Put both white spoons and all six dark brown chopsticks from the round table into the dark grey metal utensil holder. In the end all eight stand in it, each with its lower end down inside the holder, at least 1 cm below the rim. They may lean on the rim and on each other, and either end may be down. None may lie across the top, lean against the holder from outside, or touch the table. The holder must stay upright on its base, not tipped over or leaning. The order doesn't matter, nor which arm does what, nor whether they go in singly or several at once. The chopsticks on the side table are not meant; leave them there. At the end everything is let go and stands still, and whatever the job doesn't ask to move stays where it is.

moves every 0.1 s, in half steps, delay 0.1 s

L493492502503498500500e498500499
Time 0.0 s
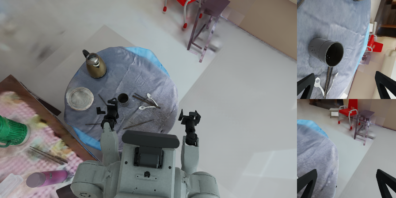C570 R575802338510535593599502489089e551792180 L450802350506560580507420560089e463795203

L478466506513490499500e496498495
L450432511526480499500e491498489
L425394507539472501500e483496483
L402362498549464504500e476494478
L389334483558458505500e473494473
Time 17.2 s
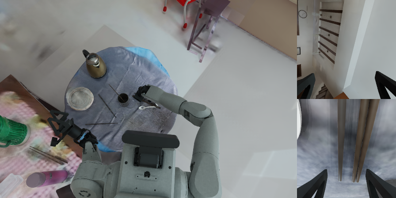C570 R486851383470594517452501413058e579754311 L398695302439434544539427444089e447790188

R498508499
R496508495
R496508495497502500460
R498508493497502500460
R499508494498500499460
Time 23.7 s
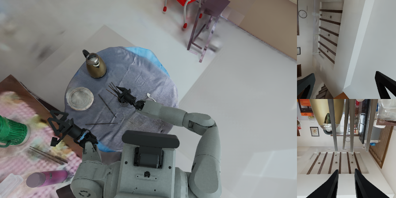C570 R449797377421500561439500421025e586765299 L398695302439434544539427444089e447790188

R513498489500500500493
R527496480500500500493
R547498473497502498500
R565502468493502493500
R582512466483504483500
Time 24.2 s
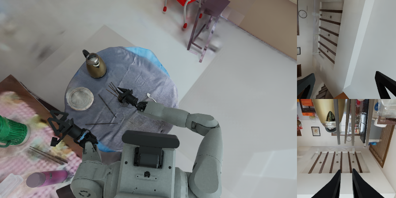C570 R454796375421501562438499421017e592764297 L398695302439434544539427444089e447790188

R593516464476504475500
R608520470471506469500
R619524475469508465500e592468458
R626536483467508464500e584474452
R629546483464510464500
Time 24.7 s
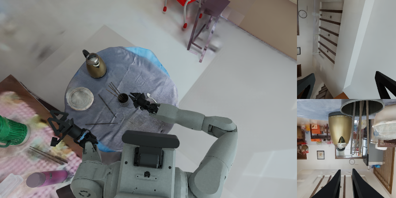C570 R477801368428534561434498425017e612756291 L398695302439434544539427444089e447790188

R627570479461508462500
R624568486464508461500
R618560501465508463500e531482481
R612558510465508463500e517492487
R594566504468508466500
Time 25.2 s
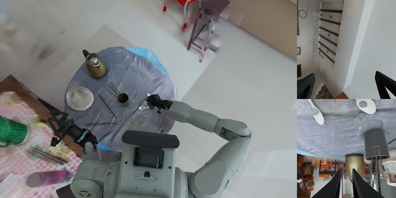C570 R507816365451572548428497431017e624750285 L398695302439434544539427444089e447790188

R584580494468506466500
R564568494471506472500
R546550504478506476500
R529532508485502484500
R521530505488502489500e487488525
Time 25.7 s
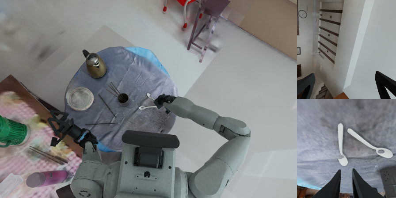C570 R524832364473592530424499435017e623749287 L398695302439434544539427444089e447790188

R513518502495502494500e493488517
R506506502
R499496504
hold
hold
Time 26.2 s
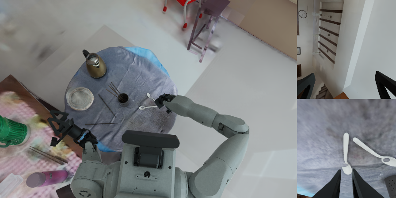C570 R526835364477594526423499436017e621748290 L398695302439434544539427444089e447790188

hold
R494520505500500500505
R491540513500502500505
R488558516
R486572505
R490568497
R492554497
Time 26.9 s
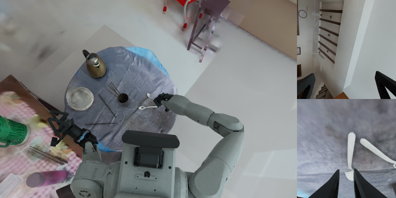C570 R525844369478593528423500437022e616751292 L398695302439434544539427444089e447790188

R496532499
R498522499
R500514497e494518491
R499514494e494518488
R500518490
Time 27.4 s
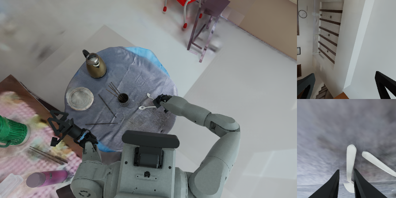C570 R523849370477593529422500437022e613754292 L398695302439434544539427444089e447790188

R501518491
R500514493
R499510494
R500510493497500500478
R500508493497500500478
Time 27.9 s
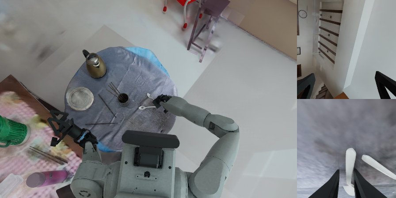C570 R523851370477593528423500437010e612756292 L398695302439434544539427444089e447790188

R502508494497500500491
R502508494498500499492
R502506494498500499492
R502506494498500499492
R500490493
R501472496
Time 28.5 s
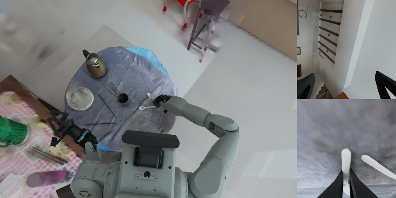C570 R523851370477594527423499437009e613755292 L398695302439434544539427444089e447790188

R502448497
R500426503
R503442512
R504466518
R501488508
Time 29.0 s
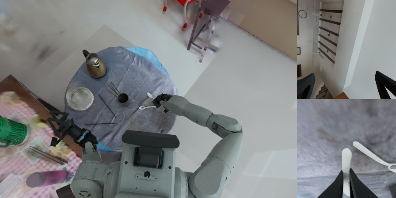C570 R523842368478594526423499436009e615753291 L398695302439434544539427444089e447790188

R502494504
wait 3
R494486501498504503492
R490476500495508504492
R485464504490516507492
R479458502487522511492e497486515
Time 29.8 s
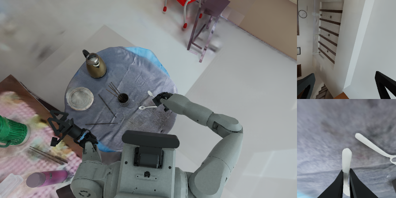C570 R523839370478594525420496441009e615753292 L398695302439434544539427444089e447790188

R471460496481532513492e494484518
R468454499478536514492
R459442515478540516492
R455444511479542519492
R451458499474540518492e484488523
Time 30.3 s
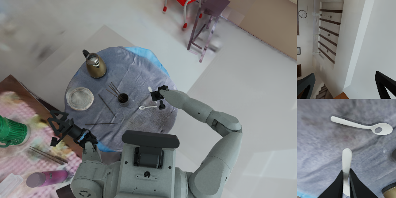C570 R515824372471594515406475475009e613751295 L398695302439434544539427444089e447790188

R453466493473540517492e484488523
R453458503474540516492
R450444521479544519492
R449452515477544518492
R449462505475542517492
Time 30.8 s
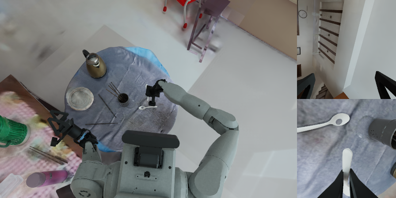C570 R504813372459591506411459518009e608752298 L398695302439434544539427444089e447790188

R446470500473542517492
R443470500473542517492
R444472502473542517492
R443468503474542518492
R443472503474542518492
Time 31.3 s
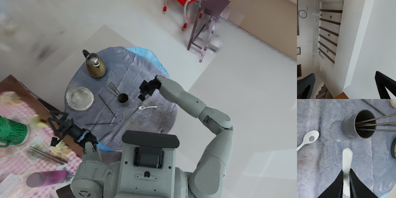C570 R491804373447585503432456559009e601756299 L398695302439434544539427444089e447790188

R444476502473542517492
R443480500473542517492
R443480500473542517492
R443480503473542517492e453546483
R444484502473542517492e449548478
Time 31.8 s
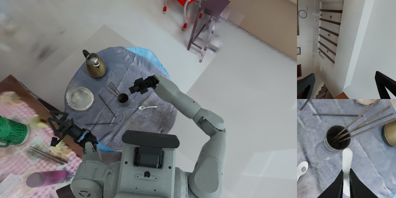C570 R479797375437577506466466588009e592763298 L398695302439434544539427444089e447790188

R442490498474542518492
R443494493473542517492
R446496493471542519492
R448494494473542520492
R451496496474540518492
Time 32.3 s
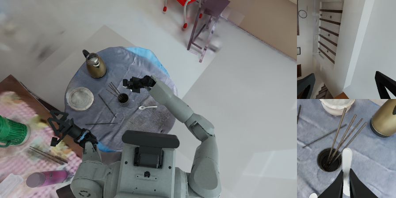C570 R468794377430569516508486599009e580774291 L398695302439434544539427444089e447790188

R450500491473538517492
R448504490475536517492
R445506490478534516492
R443530483483522513492
R443552480490510507492
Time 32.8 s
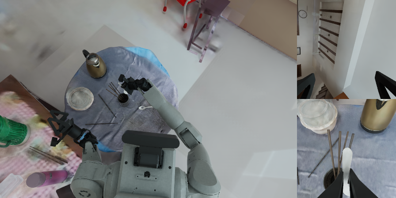C570 R457794378427564526539506592009e565784282 L398695302439434544539427444089e447790188

R471566482495504504492
R505580484
R522578484
R527576490
R520562493
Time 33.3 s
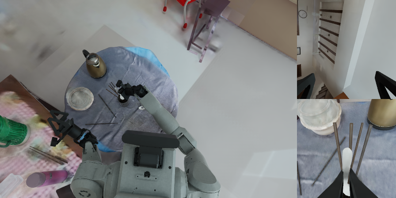C570 R455809373426562525539510592009e560789275 L398695302439434544539427444089e447790188

R515550493
R510540493
R507534493
R508522496
R507512500
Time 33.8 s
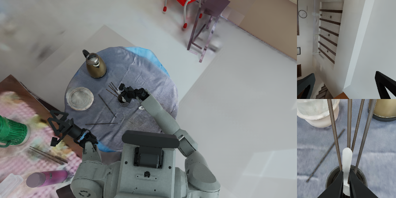C570 R456816372426562525539510591009e561791272 L398695302439434544539427444089e447790188

R504506501
hold
R502504501
R502504501
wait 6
R500500500500500500514
R500500500500500500511
R500500500500498500509
hold
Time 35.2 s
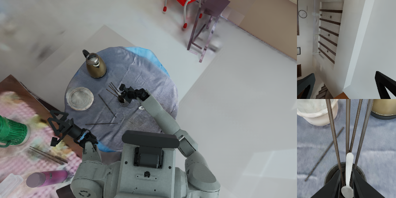C570 R457817372426563526540509591018e562791271 L398695302439434544539427444089e447790188

hold
hold
R519494494500500500513
R538492488500500500513
R565494483501498496508
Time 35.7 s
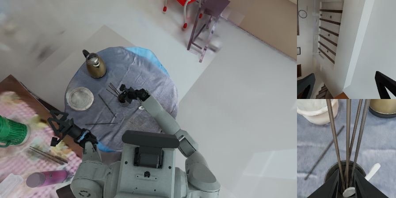C570 R460818371427563525539509592030e566791271 L398695302439434544539427444089e447790188

R577496479500496493500
R592498475499490484500
R602498475498484479500
R615502482500480473500
R620496495504480471500
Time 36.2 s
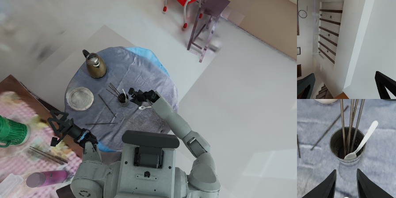C570 R480820363433573515529507595031e584786270 L398695302439434544539427444089e447790188

R632506499504478468500
R637516498503474465500
R630532498503472462500
R619538500503474462500
R592538505502478470500
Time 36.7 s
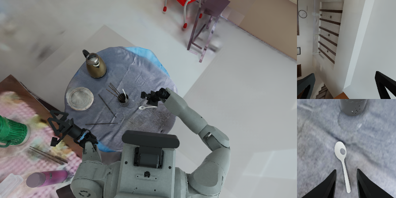C570 R510826360455589503507500600031e605774277 L398695302439434544539427444089e447790188

R566536504502480474500
R545534503501486481500
R530528500501490488500
R513514502502496494500
R505502504
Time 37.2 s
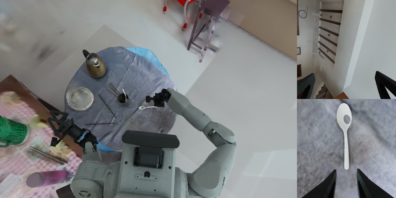C570 R520835359468595500496499600031e610768280 L398695302439434544539427444089e447790188

R499496504
R499496504
R499496504
hold
hold
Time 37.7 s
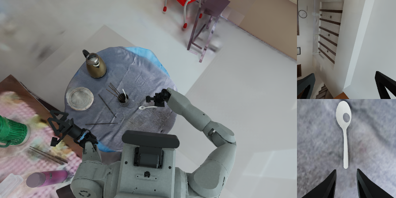C570 R520834359469595500496499600031e610768281 L398695302439434544539427444089e447790188

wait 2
R497522498497496500500
R492542497497492500500
R488560496497492500500
R479562495
R481554496
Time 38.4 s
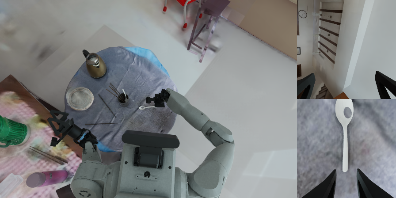C570 R520841360469595498492500600031e607769281 L398695302439434544539427444089e447790188

R485550489
R491536491
R495522496
R495514496
R498512496
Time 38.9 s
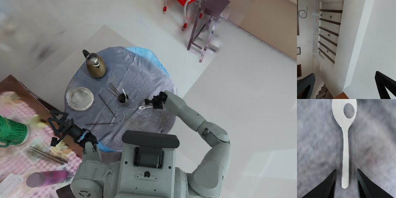C570 R518850360469595497491500600031e603772281 L398695302439434544539427444089e447790188

R498512496
R498512496
R496510495
R495508496
R496506495500498500469
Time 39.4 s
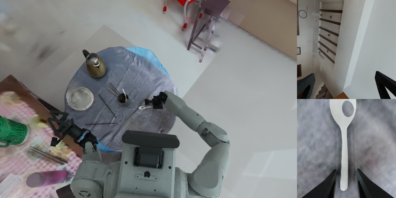C570 R518851360469595497492500600031e602773281 L398695302439434544539427444089e447790188

R498506496500500500469
R498504496500500500483
R497504498502500501492
R497504498502500501492
R497504498500500500492
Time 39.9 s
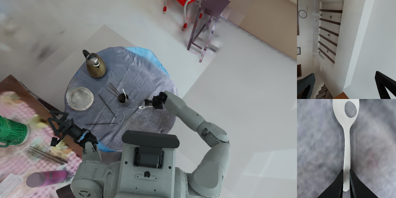C570 R518852360469595498492500600009e602773281 L398695302439434544539427444089e447790188

R498486496
R500468497
R503446500
R500428500
R505448506
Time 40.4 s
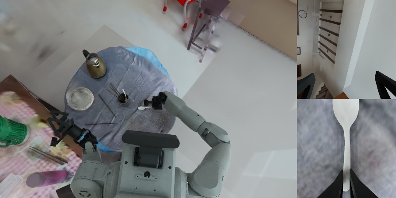C570 R517846357470595496491501600009e604772281 L398695302439434544539427444089e447790188

R506472512
R505492504
R501496498
hold
R503496500
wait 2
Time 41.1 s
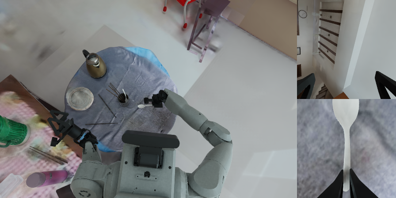C570 R517841359469595498491499600009e606770282 L398695302439434544539427444089e447790188

hold
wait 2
R493480502504494498492
R485462504508488496492
R479446512515480489492
R473436517521474485492
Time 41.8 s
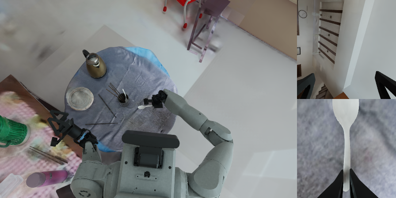C570 R517839358472596498486498599009e606768284 L398695302439434544539427444089e447790188

R465428524527466483492
R456426523529462481492
R449426520529458481492
R442424522530456480492
R440424525531458481492
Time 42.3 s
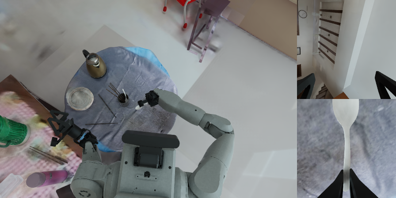C570 R508824362489598514453483586009e604758296 L398695302439434544539427444089e447790188

R437426526531458481492
R434430523530456480492
R435434522530456480492
R431434524530458480492e451466546
R429436523530458480492e451472541
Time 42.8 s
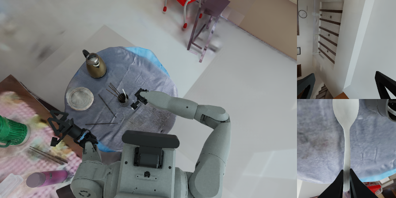C570 R495809367499593536422476558009e596747308 L398695302439434544539427444089e447790188

R427446519530458480492
R428450514528456478492
R430450518528458478492
R430450521530458480492e453494520
R430454521530458480492e456508510
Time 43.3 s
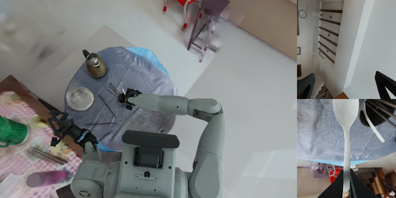C570 R479797372499581558403484520009e585740317 L398695302439434544539427444089e447790188

R433472511527458480492
R437488501525458476492
R440480508526458477492e466506505
R443468520530460480492e474516498
R447480516527462483492
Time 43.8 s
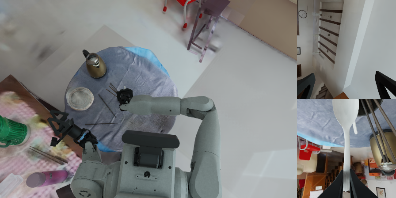C570 R463788376487565575402501482009e577740319 L398695302439434544539427444089e447790188

R453514500521464478492
R448508507522466479492e475520497
R452514512517480490492e470550480
R458540504506494499492
R485590479
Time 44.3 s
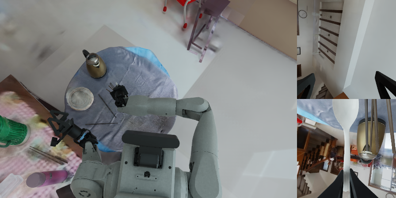C570 R454792378479555581408517465009e572746317 L398695302439434544539427444089e447790188

R502590474e498578452
R510566483e510584443
R518566486e512580442
R521576481
R517570480
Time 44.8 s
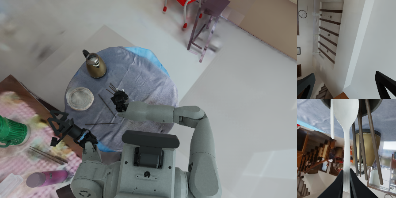C570 R455809373479557580409517463009e571759309 L398695302439434544539427444089e447790188

R507542490e504544464
R507524500e504544461
R505518496
R502524487
R502512494
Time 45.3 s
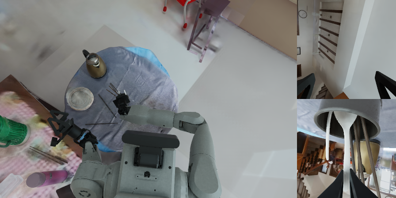C570 R456814372479556580409517463009e571766303 L398695302439434544539427444089e447790188

hold
hold
hold
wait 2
R500500500500498500514
R500500500500498500511
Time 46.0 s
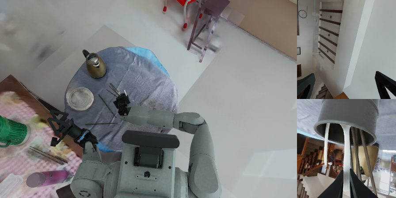C570 R456816372478557579409517463010e572767302 L398695302439434544539427444089e447790188

R502500501500500500509
hold
hold
hold
R504496481500500500509
R507494463500500500509
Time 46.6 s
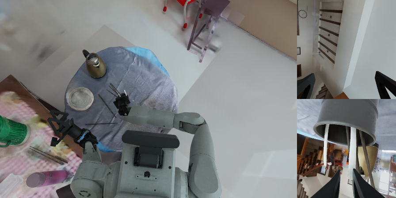C570 R456816372478557579409517463020e572767302 L398695302439434544539427444089e447790188

R509496440494498498506e522530466
R500500418487494498500e521538458
R475520408472488497500
R454530417464482496500
R428538453461482496500
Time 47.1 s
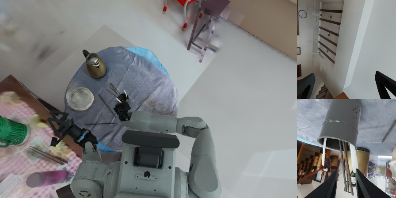C570 R455819354476570567412514454027e572772297 L398695302439434544539427444089e447790188

R407540485464482496500e415508508
R412544505469486495500e409500513
R422544505472488497500
R440546501475488497500
R454538506481490496500
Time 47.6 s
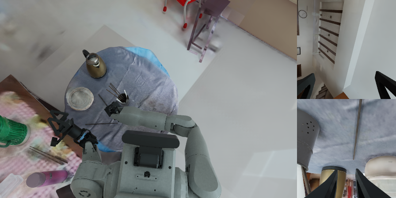C570 R436829352471586542420502440027e557772299 L398695302439434544539427444089e447790188

R469528509488494496500
R475522507491496499500
R486510502e482484514
R493502500e493486512
R496494505
